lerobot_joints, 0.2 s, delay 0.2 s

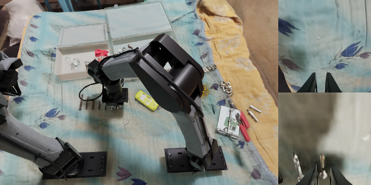R joints 49 124 79 -48 -4 49, 238 77 7, -8 1 -100, 0 -100 -1, 17. L joints 42 103 82 -70 0 43, 240 427 144, -1 -1 -100, -1 -100 1, 13. Camera -41 3 629, 48 -4 -88, -5 -100 2
{"right_j1.pos": 48.6, "right_j2.pos": 123.9, "right_j3.pos": 79.1, "right_j4.pos": -47.9, "right_j5.pos": -3.9, "right_j6.pos": 48.6, "right_grip.pos": 18, "left_j1.pos": 42.3, "left_j2.pos": 102.6, "left_j3.pos": 81.8, "left_j4.pos": -70.3, "left_j5.pos": -0.1, "left_j6.pos": 42.7, "left_grip.pos": 14}

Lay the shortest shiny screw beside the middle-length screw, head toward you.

{"right_j1.pos": 48.6, "right_j2.pos": 121.8, "right_j3.pos": 81.5, "right_j4.pos": -51.5, "right_j5.pos": -3.4, "right_j6.pos": 48.6, "right_grip.pos": 18, "left_j1.pos": 42.3, "left_j2.pos": 102.6, "left_j3.pos": 81.8, "left_j4.pos": -70.3, "left_j5.pos": -0.1, "left_j6.pos": 42.7, "left_grip.pos": 14}
